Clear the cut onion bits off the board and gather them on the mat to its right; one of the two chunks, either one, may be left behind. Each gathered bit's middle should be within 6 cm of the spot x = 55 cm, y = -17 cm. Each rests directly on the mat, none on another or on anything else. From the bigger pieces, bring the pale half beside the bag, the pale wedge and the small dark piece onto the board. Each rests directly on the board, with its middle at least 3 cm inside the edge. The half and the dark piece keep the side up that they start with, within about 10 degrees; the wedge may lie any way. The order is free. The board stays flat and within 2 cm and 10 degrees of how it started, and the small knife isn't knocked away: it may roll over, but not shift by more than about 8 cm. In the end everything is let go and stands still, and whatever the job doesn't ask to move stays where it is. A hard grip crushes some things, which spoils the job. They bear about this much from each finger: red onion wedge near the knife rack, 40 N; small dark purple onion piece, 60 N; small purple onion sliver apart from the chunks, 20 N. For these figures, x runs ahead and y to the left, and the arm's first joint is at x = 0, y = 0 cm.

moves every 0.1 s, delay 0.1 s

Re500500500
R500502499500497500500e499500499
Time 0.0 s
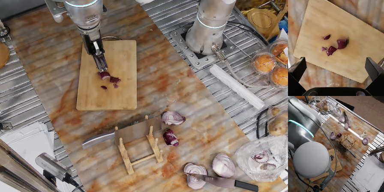C563 R466709390500600502548502412096e556556443

R500504498500492500500e497501498
R501508498500489499500e495501496
R502511497500487499500e494502494
R502512496500484499500e493502493
R503514497500482499500e492502493
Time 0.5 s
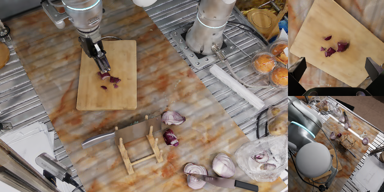C563 R466712388499600502567502426096e554557441

R503516497500480499500e491503492
R503517497500478499500e491503491
R503518496500477499500e490503490
R503518497500477499500e490504490
R504519497500476499500e490504489
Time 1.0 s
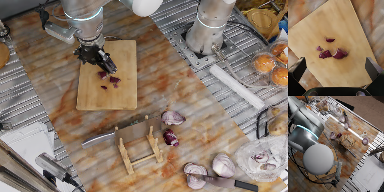C563 R466719385499600500590501456096e550558437

R504519497500475499500e490504488
R505519498500475499500e490504488
R504519499500475499500e491504488
R504518499501476499500e491505488
R504517499501477500500e491505489
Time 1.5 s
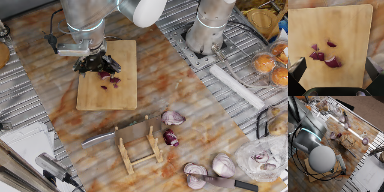C563 R467728383500600500600500508096e545560431

R503516499500477500500e492504489
R504516501500480499500e493504489
R503515501501482499500e493504490
R503512501501484500500e494504491
R503510500500486500500e496503493
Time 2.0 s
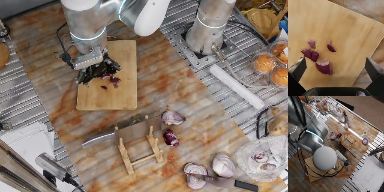C563 R468734381500600499589501545096e542562427

R503509501500489500500e496503494
R502507502501492500500e497502495
R502505502501495500500e498502496
R501503501e499501498
R501502502
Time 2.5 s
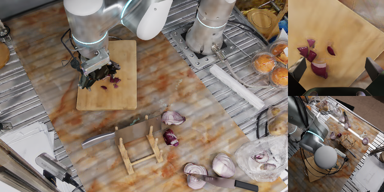C563 R468736381499600500583501556096e541563425

R501501501
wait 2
R500506502500501499460
R500510502500501499460
R498512502500500500460
R498511501500500500476
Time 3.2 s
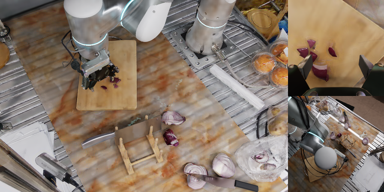C563 R468739381500600500583500556063e539564423

R500512503500500500493
R500512503
R501510504
R500508503
R500506501
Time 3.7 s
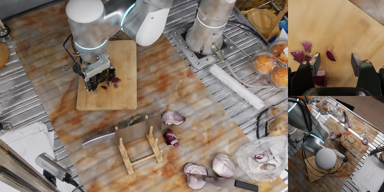C563 R468744382500600500582501557056e536566420

R500504501
R495502498500501500500
R490501495500502500500
R486499493500509500500
R485498492500516500500
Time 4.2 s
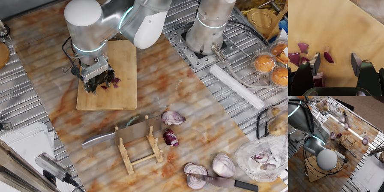C563 R466746381500600500586500551056e534567418

R484498493500517501500
R484499493500516501500
R490499496499509500500
R490499497499507500500
R489499498500511500500
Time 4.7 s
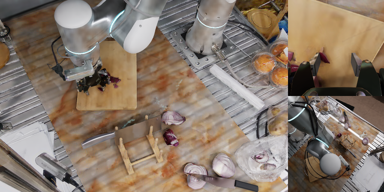C563 R461745379500600500595500530056e533569415

R489499498500510500500
R489498497500508501500
R490499497500508501500
R492499497500506500500
R492499498500505500500
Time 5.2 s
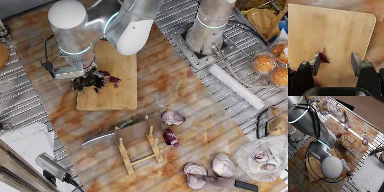C563 R457745379500600500599500516056e532570413

R491499498499505501500
R493499498499504500500
R494500499500503500500
R493499499500503500500
R494499499500503500500
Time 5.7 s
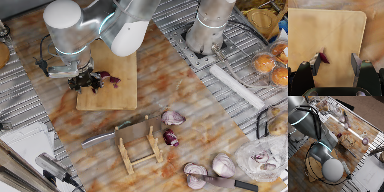C563 R455745379500600500600500509056e531571412

R494499498500503500500
R495499499
R496499499499502501500
R496499499
R497500501
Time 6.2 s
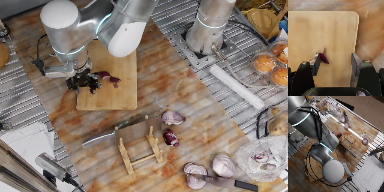C563 R453745378500600500600500505056e530572412

R497500501500502500500
R496500500
R495499500
R495499499
R495499500500502500500
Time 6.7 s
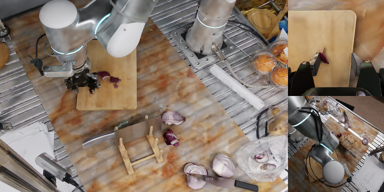C563 R452745379500600500600500504056e530572412

R495499500
R496499500
R497499499
hold
hold
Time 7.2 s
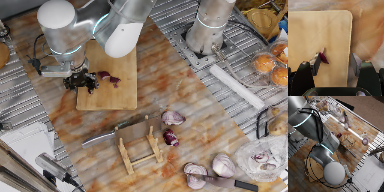C563 R451745378500600500600500503056e528573411

hold
R476500499498501504500e492505500
R435498498494501511500e479513499
R425497500494501513500e476516499
R457498503497501507500e486510499
R489500500
R500500497
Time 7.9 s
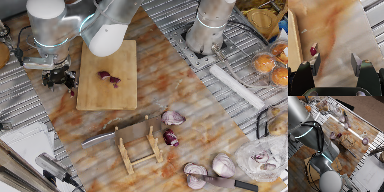C563 R429744379486599494599514502056e523577411

R500500497
R500500498
R501500498
R501499498
hold
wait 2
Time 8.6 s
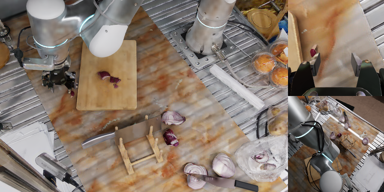C563 R429744378486599494599514502056e522577411

hold
R505501500504500492500
R510502501507500484500
R499497494503501492500
R493496491
R506503497
R511506501
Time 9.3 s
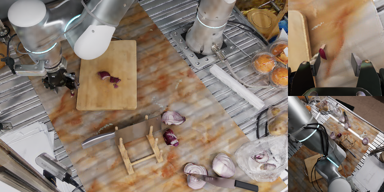C563 R433746378499600499600501502056e520579411

R508507501
R504507501
R501507501
R502508502
R497505502501504500500
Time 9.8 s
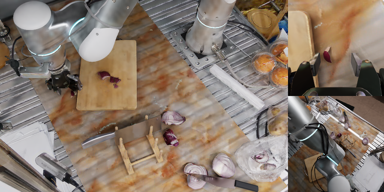C563 R435748378499600499600501502056e520580410

R492503502501507500500
R489501502500512500500
R488500503500518500500
R490500505500519500500
R490500504500518500500
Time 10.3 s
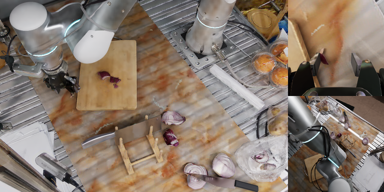C563 R432749379500600499597500477056e519581408

R491500505501518500500
R491500505501519501500
R493500505500518501500
R493501507500518500500
R493501509501519500500
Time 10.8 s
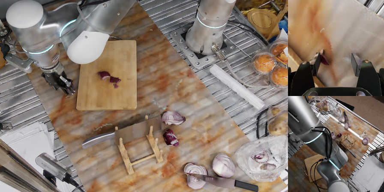C563 R429749380500600499583499445056e519583405

R492500508501518500500
R494500508500518500500
R493500509500519501500
R493500511501519501500
R495501511501518500500
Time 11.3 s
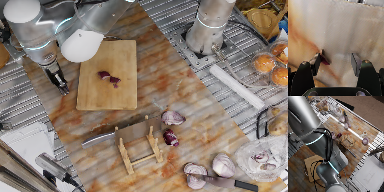C563 R426748384500600499559500419056e519584403

R496501513501518500500
R494500514501519500500
R494500516500518500500
R494501517500517500500
R495501519501516500500
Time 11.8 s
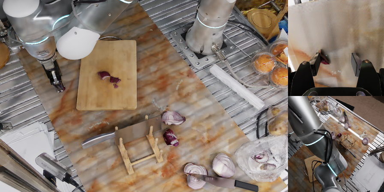C563 R425748389500600499529499404056e520584401

R497501520501514500500
R499501513501508500500
R500501513501507500500
R500501516500510500500
R500501514500507500500
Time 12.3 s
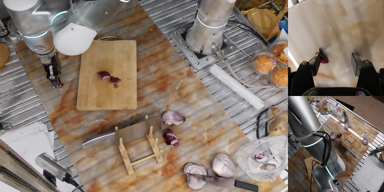C563 R424748394500600499511499401056e520585401

R500501517501506500500
R500502519501508499500
R500502516501506499500
R501502518501506500500
R502502517501508500500
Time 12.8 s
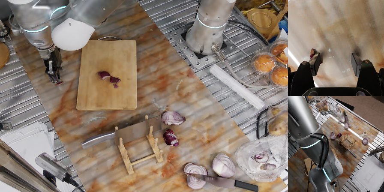C563 R423748400499600500501500400056e519584402

R502501513500506499500
R501500512500505500500
R500499515500507500500
R501500512500505500500
R501500513500505500500
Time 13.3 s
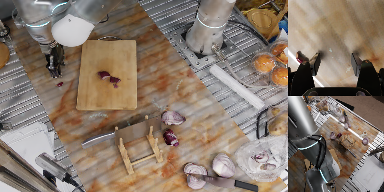C563 R424749405500600500491500400056e519584402

R502499515501507500500
R500499513501505500500
R501499513500504500500
R502500514500506500500
R501500513500505500500
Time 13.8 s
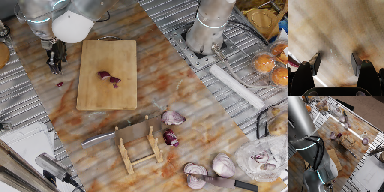C563 R425749410500600500482500402056e519583403

R502500514500506500500
R503499515500508500500
R502499512501505500500
R502500513501506501500
R503500513500508501500
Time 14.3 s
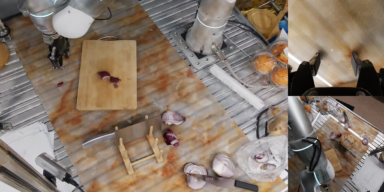C563 R426749415500600500472500404056e519583404

R505500512500506500500
R504499512500506500500
R504499511500508500500
R504500512500508500500
R502495507501504500500
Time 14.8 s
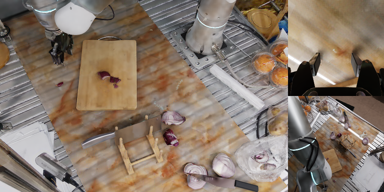C563 R428749419500600500462500408056e520582404

R500489502
R498485499500500500495
R498485501500500500495
R498484502500501500495
R499485501
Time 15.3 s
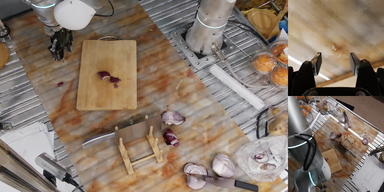C563 R429743420501600500460501408051e523579405

R499491501
R500496502
R501500502
R500500502
R500500502
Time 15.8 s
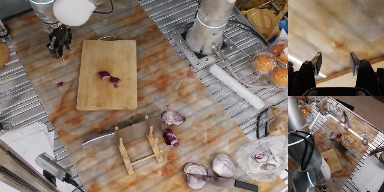C563 R428740420500600500460500409051e524577407

R500500502
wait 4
R500501498500496500500e499500502
R500504489501487499500e496500507
R499507474501476498500e491500514
R497507457500467497500e488501519
R495504445498462498500e487501522
R493499438497462500500e488500524
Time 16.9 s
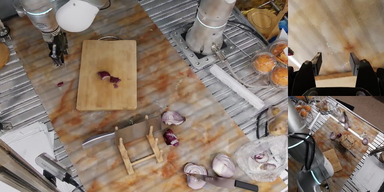C563 R427743409503600504505504400051e520577413

R493494438496466501500e490500524
R494491445496472501500e492500520
R495492463496483501500e495500513
R498496481497493501500e498500506
R499499495
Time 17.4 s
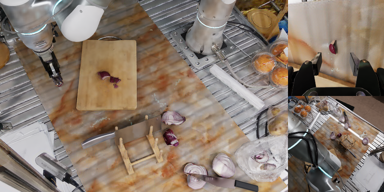C563 R424739389500600500545500410051e517577421

hold
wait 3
R500505499
R500510500
R502514501
R502515501
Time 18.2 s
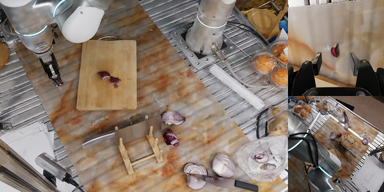C563 R424742389499600499545500411051e516578421

R502514500
R502513500
R501511500
R502510501
R501508500
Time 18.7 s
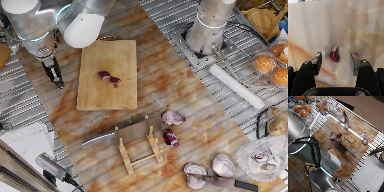C563 R424747389499600500545500411051e513581420

R501507500
R498504505
R495502510
R494500513500507500500
R495500513500513500500
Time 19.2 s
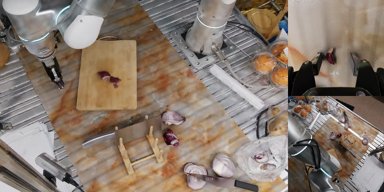C563 R423749392500600500542500409051e512582420

R496500512501516500500
R496500511501518500500
R498499510500517500500
R498499511500517500500
R499499512500518500500
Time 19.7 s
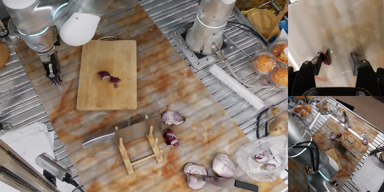C563 R422749397500600500511500401051e512582419

R500499512500518500500
R502499514501517500500
R502499515501517500500
R503499514500516500500
R503499515500514500500
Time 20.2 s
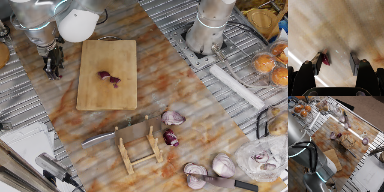C563 R423749403500600500479500402051e514581417

R504499515500512500500
R505499515500511501500
R506499514501509500500
R508500515501507500500
R507500514500505500500
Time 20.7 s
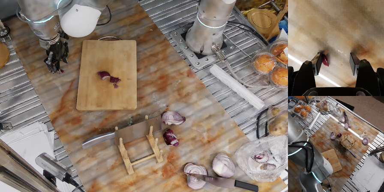C563 R425749410500600500461500408051e515580418

R508500515500504500500
R507499515500503500500
R507499514
R504500510500502500500
R504500509
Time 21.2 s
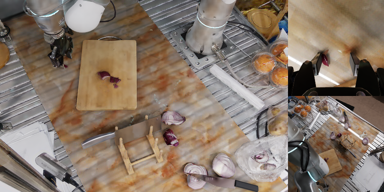C563 R428749416500600500458500409051e517578420

R504499509
R504499510500499500500
R502494506
R500489501
R498485499
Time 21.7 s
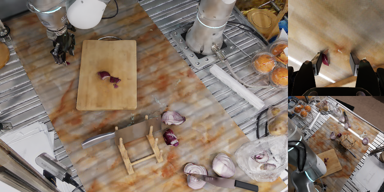C563 R430748419500600500458500409051e518577421

R498484499
R498484499
R499484499
R499490500
R499496500
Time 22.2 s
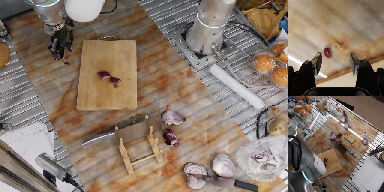C563 R429741418500600500458500409051e521573423

hold
hold
R504499497500497500500e502499500
R513498487500489499500e507495501
R525497475500478499500e514491503
R537495464499468499500e520487505
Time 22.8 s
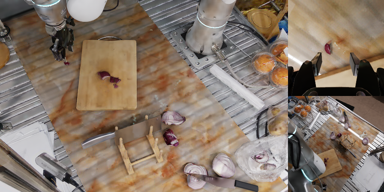C563 R433740415500600501474501403051e525571424

R548495459499462499500e524484507
R552495460500460500500e526484509
R553495463500461500500e526485509
R551496470500465499500e523487509
R540497479500473499500e518490508
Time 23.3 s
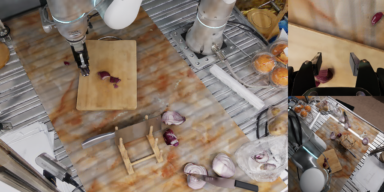C563 R453737398499600500537500407051e534565427

R526498487500484500500e512494505
R512499494500493500500e506497502
R504500499
hold
hold
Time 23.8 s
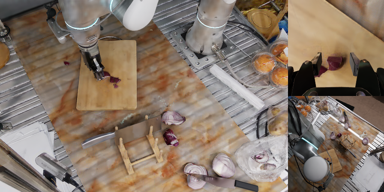C563 R462737393500600500556500417051e539563429

hold
R503502502500497500500
R506504504500493500500
R509506507500496500500
R510507507
R511507508
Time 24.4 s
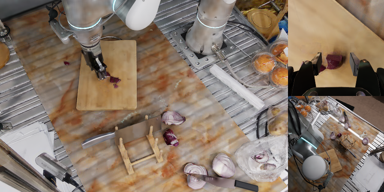C563 R464738395499600500560500420051e539563429

R511507508
R509509506
R507510505
R505508504
R504507502
